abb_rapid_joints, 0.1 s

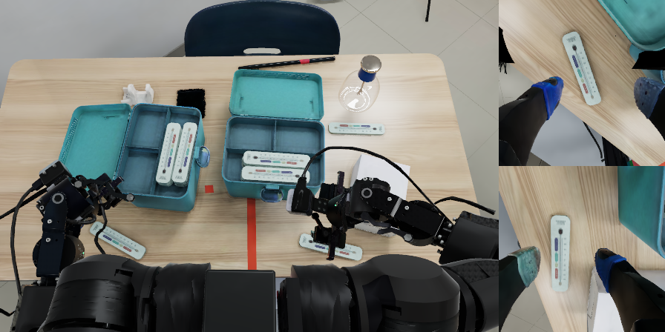R joints 30 65 -69 116 40 22 -52, 179 -134 123, 8 26 -96, 98 -20 3, 45. L joints 16 -37 -14 112 -33 44 85, 198 316 144, 20 19 -96, 68 -74 0, 62. Camera -6 0 888, 37 0 -93, 0 -100 -1
T_ROB_R: MoveAbsJ [29.7,64.9,-69.0,115.8,40.3,21.8,-51.8], vmax, fine, tool0;
T_ROB_R: g_MoveTo 45.5;
T_ROB_L: MoveAbsJ [16.0,-37.3,-13.9,111.6,-32.8,44.1,84.6], vmax, fine, tool0;
T_ROB_L: g_MoveTo 62.4;

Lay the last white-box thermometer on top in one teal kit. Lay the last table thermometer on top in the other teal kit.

T_ROB_R: MoveAbsJ [25.8,66.0,-70.5,113.6,36.0,19.7,-46.3], vmax, fine, tool0;
T_ROB_R: g_MoveTo 46.4;
T_ROB_L: MoveAbsJ [19.3,-30.8,-17.3,110.2,-30.0,44.4,81.7], vmax, fine, tool0;
T_ROB_L: g_MoveTo 63.1;
